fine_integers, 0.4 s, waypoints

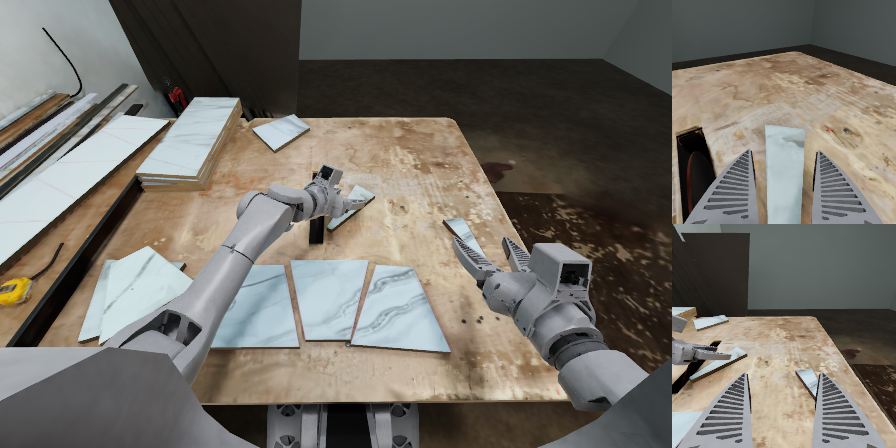R 219 -262 207, 93 -1 -36, -1 -100 0, 90. L 516 -19 53, 68 -47 -56, -57 -82 0, 82. Base. Head 0 48. Camera -107 24 635, 66 0 -75, 0 -100 0
21884,-26183,20699,25869,-132,17650,8986,51557,-1911,5317,24363,-7616,12967,8229,0,0,0,0,8431

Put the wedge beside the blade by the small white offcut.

21874,-26181,20667,25869,-130,17651,9028,51495,-1832,2393,24363,-7607,12953,8370,-1,0,0,0,8415
